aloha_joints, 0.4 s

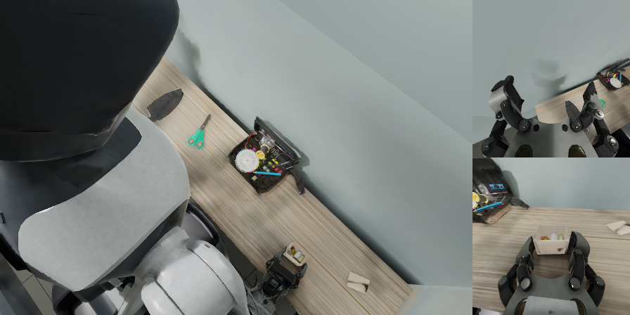R joints -94 -24 14 -89 -13 22 -77, 222 -357 34, 98 12 -13, 12 -99 0, 68. L joints 96 -72 -149 -118 14 -50 -70, 353 448 356, 90 -37 -25, -38 -92 -1, 121. Camera 66 -265 994, 24 25 -94, 72 -69 0
[1.681, -1.257, -2.593, -2.065, 0.244, -0.867, -1.223, 1.00, -1.638, -0.412, 0.244, -1.552, -0.234, 0.386, -1.345, 0.56]

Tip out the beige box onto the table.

[1.681, -1.257, -2.593, -2.065, 0.244, -0.867, -1.223, 1.00, -1.633, -0.261, 0.231, -1.737, -0.252, 0.419, -1.225, 0.47]
